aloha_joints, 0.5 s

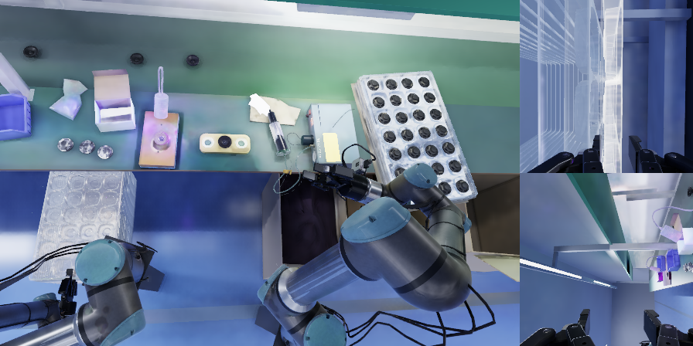R joints 60 -69 109 -18 -38 74, 400 -137 293, -10 97 23, -5 22 -97, 60. L joints 220 12 91 -113 -160 -99, -75 577 -406, 94 34 -6, 6 2 100, 32. Camera -2 20 1180, 36 -3 -93, 30 -94 14
[3.835, 0.204, 1.591, -1.966, -2.791, -1.729, 0.37, 1.048, -1.213, 1.904, -0.314, -0.655, 1.296, 0.68]

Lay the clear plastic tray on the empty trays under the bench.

[4.004, 0.149, 1.514, -1.786, -2.623, -1.678, 0.68, 1.048, -1.213, 1.904, -0.314, -0.655, 1.296, 0.68]
